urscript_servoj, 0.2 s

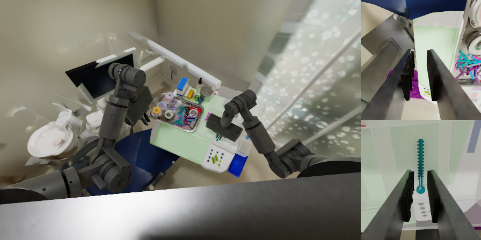R joints 119 -81 -107 -91 5 118 68, 429 -246 21, 7 -5 -100, -61 -79 0, 15. L joints 44 117 -82 -75 11 128 -97, 479 132 159, -9 -15 -98, 86 -50 0, 14. Torso joints 361. Base. Head -5 58. Camera 64 -6 816, 53 -4 -85, -8 -100 -1
servoj([2.0765, -1.4182, -1.8672, -1.5845, 0.0883, 2.0618, 1.1828]) # right
rq_move(216) # right
servoj([0.7715, 2.0483, -1.4358, -1.3036, 0.1837, 2.2258, -1.6925]) # left
rq_move(219) # left
set_torso([0.361])
set_base([0.000, 0.000, 0.0000])
set_head([-0.0862, 1.0113])

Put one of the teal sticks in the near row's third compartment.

servoj([2.0764, -1.4182, -1.8673, -1.5846, 0.0883, 2.0635, 1.1828]) # right
rq_move(229) # right
rq_move(222) # left
set_base([0.000, 0.000, 0.0001])
set_head([-0.0842, 1.0087])
